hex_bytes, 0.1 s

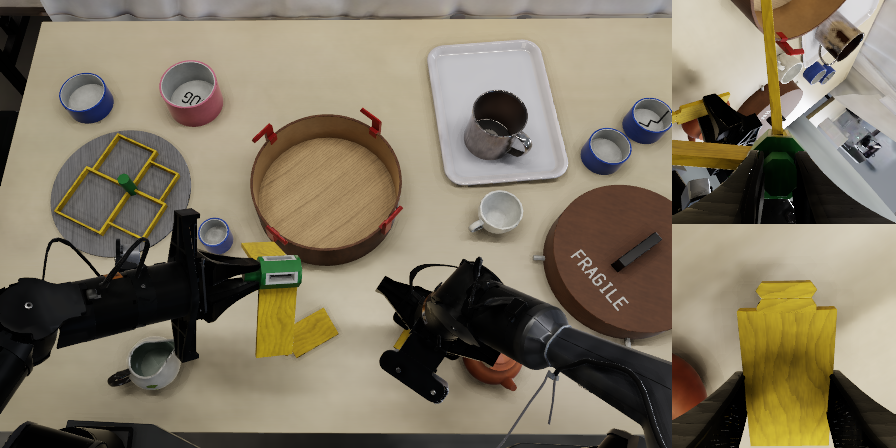R 107 786 166, -5 99 9, -82 -10 56, 43. L -109 627 193, 78 52 35, 9 -65 76, 18. Camera 849, -1 93 37, 100 1 0

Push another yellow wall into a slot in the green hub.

7AE8216E16D576377FAC68077FE8E38E27CB7D7FE5
